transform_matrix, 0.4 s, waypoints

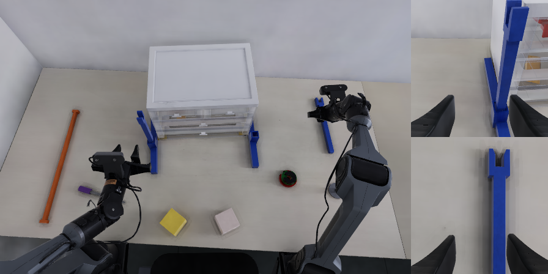R 511 -422 79, 39 -3 -92, 9 -99 7, 44. L 293 244 193, 92 3 -39, 3 -100 0, 47. Camera 10 -6 937, 41 2 -91, 5 -100 0
right matrix: 0.915 0.092 0.394 0.511 0.114 -0.993 -0.031 -0.422 0.388 0.073 -0.919 0.079; gripper: 0.044
left matrix: 0.391 0.032 0.920 0.293 0.009 -0.999 0.031 0.244 0.920 -0.004 -0.391 0.193; gripper: 0.047

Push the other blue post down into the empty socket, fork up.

right matrix: 0.927 0.096 0.363 0.512 0.098 -0.995 0.013 -0.439 0.363 0.024 -0.932 0.074; gripper: 0.045
left matrix: 0.407 0.015 0.913 0.292 0.012 -1.000 0.011 0.240 0.913 0.007 -0.407 0.191; gripper: 0.048
